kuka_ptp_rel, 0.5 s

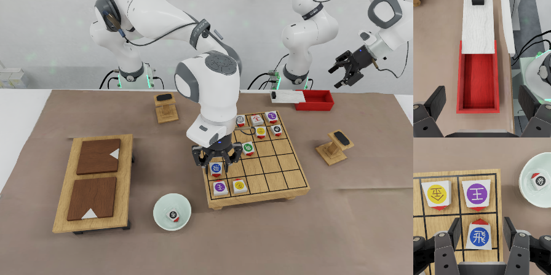R joints 24 34 10 -69 -12 112 31, 663 -13 177, 21 2 -98, 10 -99 0, 56. L joints 14 -48 24 -161 -11 97 124, 219 474 138, 0 -55 -84, -100 1 0, 87. Camera 1052 -54 873, -59 1 -81, 0 100 2

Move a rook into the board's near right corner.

R: PTP_REL {A1 -0.04, A2 5.10, A3 0.60, A4 9.66, A5 2.56, A6 -10.46, A7 -0.11}
R: GRIP(48.6)
L: GRIP(87.6)
